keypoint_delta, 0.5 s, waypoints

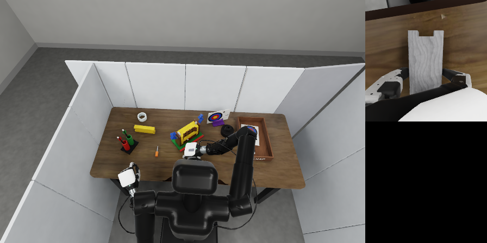R 50 1219 531, -3 99 -14, -98 0 20, 55, tips -5 102 187, -5 177 181, -14 122 115, -33 124 111, -52 127 109. L -286 1123 450, 17 50 85, -43 -74 52, 0, tips 9 134 172, 7 153 170, 17 124 115, 36 124 110, 55 128 108. Camera 1253, -1 82 57, 100 1 0

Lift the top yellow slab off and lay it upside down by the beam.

R500505499521499493480500502t500492501i500505500 L500500500t500500500i500500500
